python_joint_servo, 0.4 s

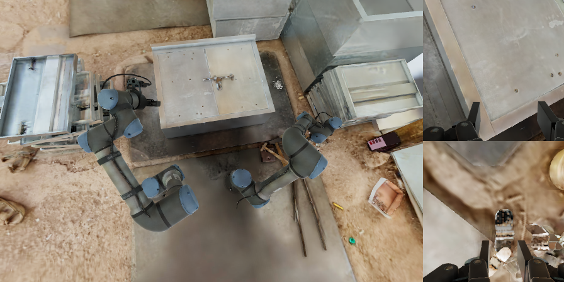R joints -145 -123 -92 -53 91 -102, 273 -905 45, 4 -4 -100, 71 -70 5, 28. L joints -64 -63 -96 -97 60 38, 407 185 490, 40 -36 -84, -34 -91 23, 56. Camera -109 -14 1374, 30 -9 -95, -11 -99 5
right.servo_j([-2.535, -2.145, -1.599, -0.919, 1.580, -1.772])
right.gripper.move(0.028)
left.servo_j([-1.119, -1.103, -1.672, -1.699, 1.053, 0.669])
left.gripper.move(0.056)

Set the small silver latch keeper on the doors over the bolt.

right.servo_j([-2.533, -2.155, -1.603, -0.905, 1.577, -1.727])
left.gripper.move(0.057)
